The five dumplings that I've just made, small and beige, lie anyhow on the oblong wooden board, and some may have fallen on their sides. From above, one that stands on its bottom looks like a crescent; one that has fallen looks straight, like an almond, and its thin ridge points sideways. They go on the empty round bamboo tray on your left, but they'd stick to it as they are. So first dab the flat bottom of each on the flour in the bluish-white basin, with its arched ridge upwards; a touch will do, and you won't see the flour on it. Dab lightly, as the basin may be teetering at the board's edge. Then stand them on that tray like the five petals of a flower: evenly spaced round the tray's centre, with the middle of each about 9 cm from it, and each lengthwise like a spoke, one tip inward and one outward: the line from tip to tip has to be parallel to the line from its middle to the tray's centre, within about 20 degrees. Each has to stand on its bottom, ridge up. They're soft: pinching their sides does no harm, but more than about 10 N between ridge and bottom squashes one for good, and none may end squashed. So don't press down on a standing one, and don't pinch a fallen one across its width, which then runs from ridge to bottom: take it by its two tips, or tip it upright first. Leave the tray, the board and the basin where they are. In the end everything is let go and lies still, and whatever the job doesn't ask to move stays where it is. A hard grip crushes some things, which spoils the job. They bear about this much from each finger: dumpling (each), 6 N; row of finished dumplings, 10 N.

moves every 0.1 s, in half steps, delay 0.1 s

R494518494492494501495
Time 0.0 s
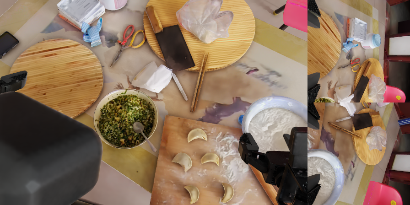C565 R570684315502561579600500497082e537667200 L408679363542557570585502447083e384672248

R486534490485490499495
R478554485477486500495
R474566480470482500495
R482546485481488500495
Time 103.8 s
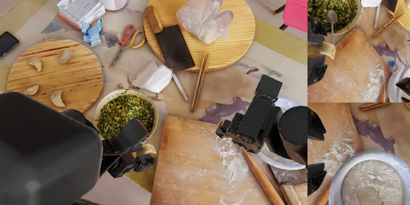C565 R558709316508599514587500451045e590612240 L493713313547582532557500418024e388671287

L468498548
L469496545502504499500
L462498550500508500500
L449498571505506502500
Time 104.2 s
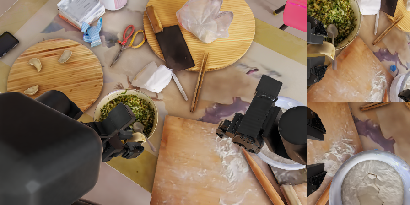C565 R558709316508599514587500451045e590612240 L485713321549582529552499415024e380666293

L466498548
L467498546503504501500
L462496550499508498500
L449496571504506501500
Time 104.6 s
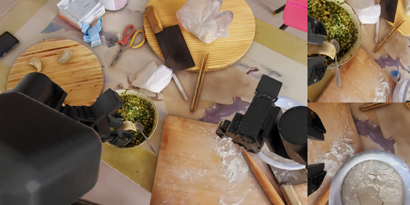C565 R558709316508599514587500451045e590612240 L477713332551582526547499412024e371658298

L465498551
L467498546503504501500
L461498552500508500500
L448500568503506501500
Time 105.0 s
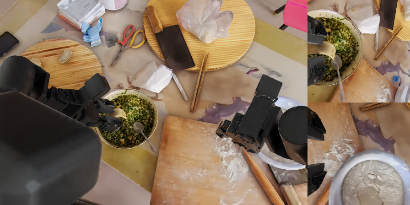C565 R558709316508599514587500451045e590612240 L470712340552582525543500410024e365652301

L466500546
L466502542503504501500
L462500548500508500500
L449500565503506503500
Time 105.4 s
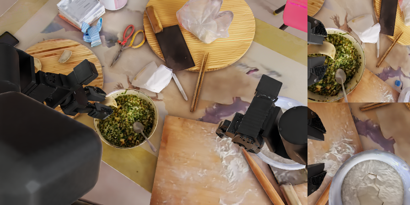C565 R558709316508599514587500451045e590612240 L462712351553582522539500408024e359644304

L467498546
L466504542501504502500
L460506548500508500500
L447508566503508501500
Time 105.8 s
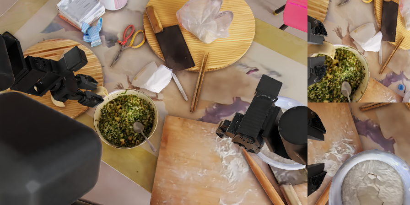C565 R558709316508599514587500451045e590612240 L455713359554582520535500406024e356639305

L466506542
L467516539503504501500e499500498
L465524544500508500500e502504499
L453532553501506502500
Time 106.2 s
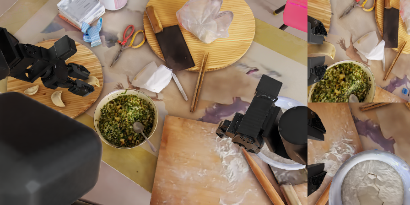C565 R558709316508599514587500451045e590612240 L448716368555582518530501405024e355637306

L470522536
L474526533501506502500
L472536540500510500500
L460544548501506502500
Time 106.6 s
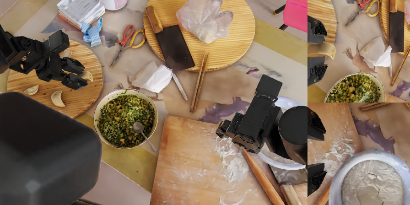C565 R558709316508599514587500451045e590612240 L442722376555582515525501403024e357638307

L473530531
L480534526500506500500
L482542526502508499500
L476546523501506502500
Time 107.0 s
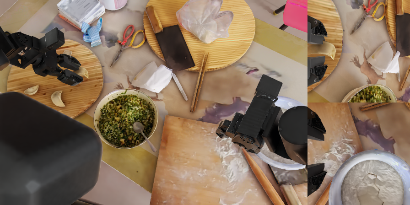C565 R558709316508599514587500451045e590612240 L437729382556582514521502402024e360640308

L483536519
L487526517500504500500
L493522509
L498520505
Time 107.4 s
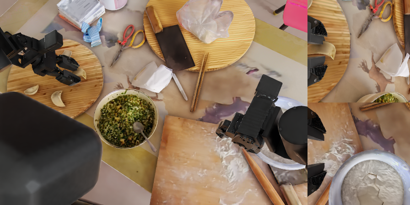C565 R558709316508599514587500451045e590612240 L434736385556582512518502402024e364643310

L501518502
L500514500
L497512499
L497514499500502500500
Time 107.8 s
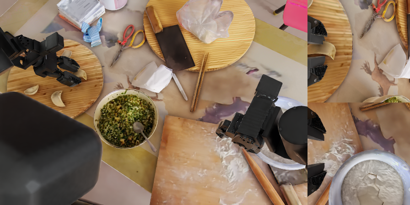C565 R558709316508599514587500451045e590612240 L434738386556582512518502402024e366645310

L497516499
L499514498
L499510498
L499506496
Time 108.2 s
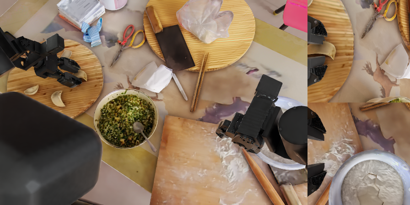C565 R558709316508599514587500451045e590612240 L434740386556582512518502402024e367645310

L499504496
L499504498
hold
hold
hold
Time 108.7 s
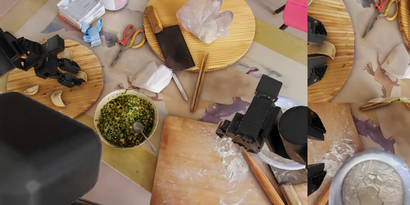C565 R558709316508599514587500451045e590612240 L434741386556582512518502402024e367646310

hold
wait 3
L500496500500502500522
L500496500500502500522
L499472503501500502517
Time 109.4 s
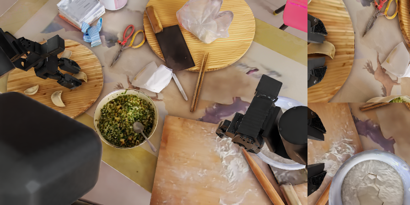C565 R558709316508599514587500451045e590612240 L434741385556582511517502401039e366644310

L498450501501498502507
L492420503502494499500
L483404500501490502500
L463404492501488504500
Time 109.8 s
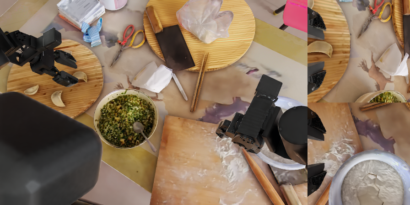C565 R558709316508599514587500451045e590612240 L432727384554583512521501402045e359638309

L452408485501488504500
L435422479499488504500
L429428474499488503500e445444458
L425432474499488504500e446438456
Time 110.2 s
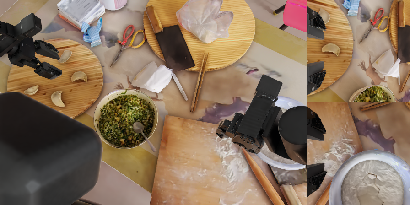C565 R558709316508599514587500451045e590612240 L420710380551584517529502404045e348626303

L427434473499488504500
L427432473498488505500
L426432471498488505500
L441446479499492503500
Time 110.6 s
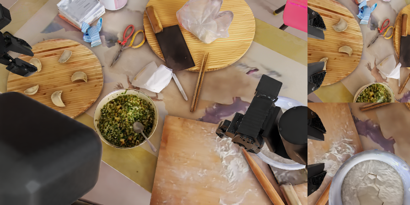C565 R558709316508599514587500451045e590612240 L406696375547586520537501407045e339611295

L456462484499494503500
L479482488
L492494496
hold
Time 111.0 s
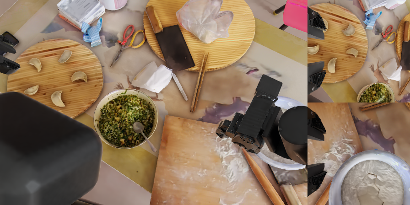C565 R558709316508599514587500451045e590612240 L400691373546586521539501408045e337602291

hold
hold
hold
hold
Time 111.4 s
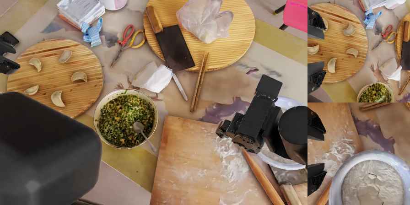C565 R558709316508599514587500451045e590612240 L400691373546586521539501408045e337602291

hold
hold
hold
hold
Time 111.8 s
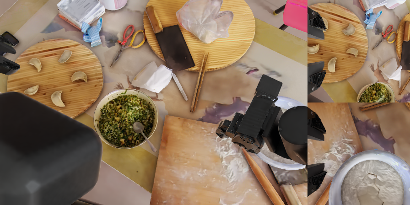C565 R558709316508599514587500451045e590612240 L400691373546586521539501408045e337602291

hold
hold
hold
hold
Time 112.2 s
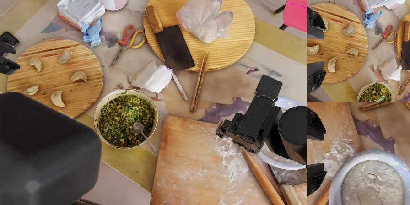C565 R558709316508599514587500451045e590612240 L400691373546586521539501408045e337602291

done
